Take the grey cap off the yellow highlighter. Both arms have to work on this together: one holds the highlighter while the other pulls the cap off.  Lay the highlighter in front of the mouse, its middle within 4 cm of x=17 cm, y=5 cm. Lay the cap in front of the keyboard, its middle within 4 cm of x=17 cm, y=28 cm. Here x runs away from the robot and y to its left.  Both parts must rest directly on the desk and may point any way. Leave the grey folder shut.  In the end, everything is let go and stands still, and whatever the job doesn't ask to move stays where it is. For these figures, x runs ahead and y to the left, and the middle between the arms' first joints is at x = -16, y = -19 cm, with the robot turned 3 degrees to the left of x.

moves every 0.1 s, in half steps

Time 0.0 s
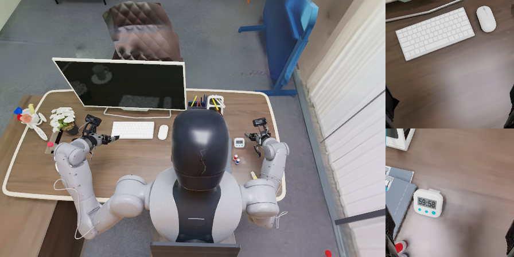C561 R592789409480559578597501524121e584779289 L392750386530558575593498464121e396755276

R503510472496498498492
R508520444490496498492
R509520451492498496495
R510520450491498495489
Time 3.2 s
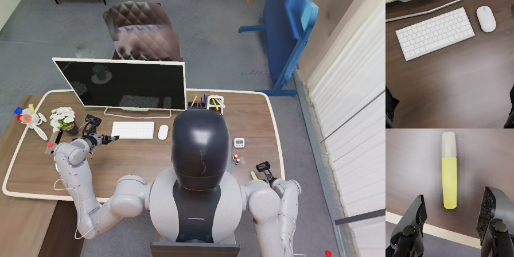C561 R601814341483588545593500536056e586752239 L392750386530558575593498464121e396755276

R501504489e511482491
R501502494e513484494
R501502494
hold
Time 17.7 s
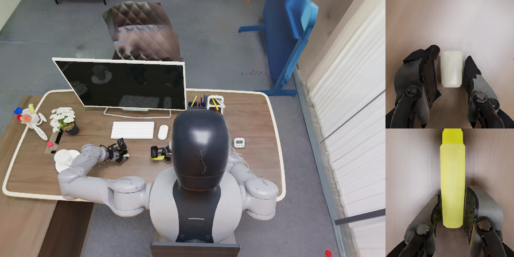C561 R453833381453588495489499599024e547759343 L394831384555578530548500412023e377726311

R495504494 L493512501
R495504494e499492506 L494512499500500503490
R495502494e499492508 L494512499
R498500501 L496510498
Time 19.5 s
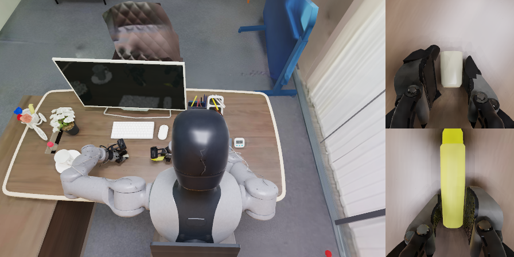C561 R453833380453588495489500599026e547758343 L392833384554578530548500412025e378727312

R500500500500500500525 L500500500500500500526
R500500500500500500520 L500500500500500500521
L500500500500500500505
hold
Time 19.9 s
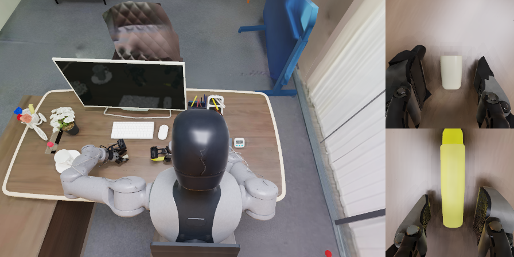C561 R453833380453588495489500599047e548758344 L392833384554578530548500412048e378727312

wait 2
R499480498 L499480498
R497460500 L499460498
R494424502501500502513 L494422502500498500513
R495400504501500502513 L494394505502498499513
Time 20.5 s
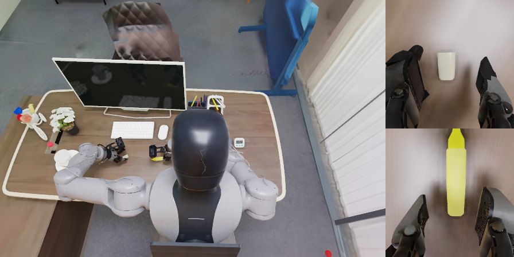C561 R452823379453588494488500599056e549757345 L392823383555579529548499413056e375720308

R491386505501500502517 L492384506503500500517
R492386506501500502511 L493386504503500500511
R495430507503500503506 L497430505503500500506
R498476507 L497474505
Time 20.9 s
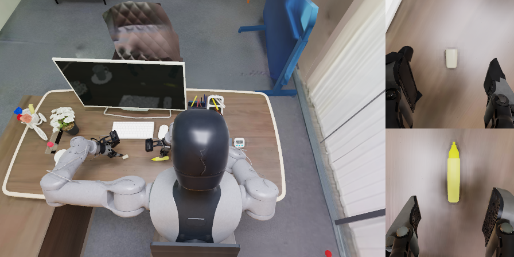C561 R451806380452588494488500599069e551754348 L391806383554578530549500413070e373710302

R505502503 L504498502
L501498504
L500496503
L500496503
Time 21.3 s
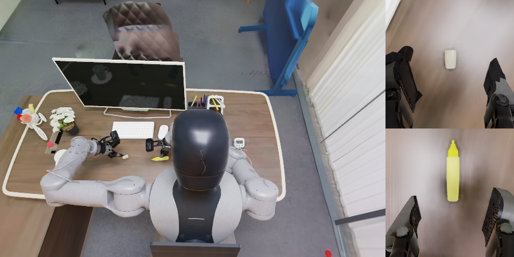C561 R451806380452588495488499599069e551754348 L391806383555578530548499412070e373710302

hold
hold
hold
hold
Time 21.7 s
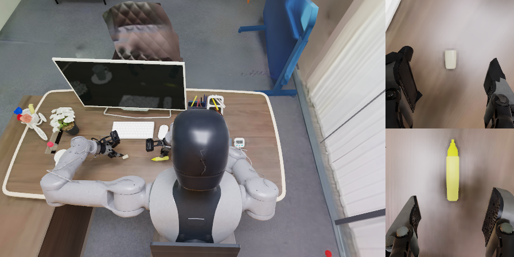C561 R451806380452588495488499599069e551754348 L391806383555578530548499412070e373710302

hold
hold
hold
hold
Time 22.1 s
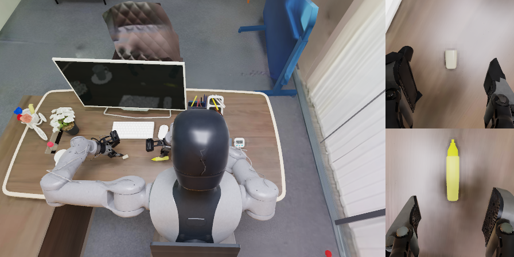C561 R451806380452588495488499599069e551754348 L391806383554578530549500413070e373710302

done
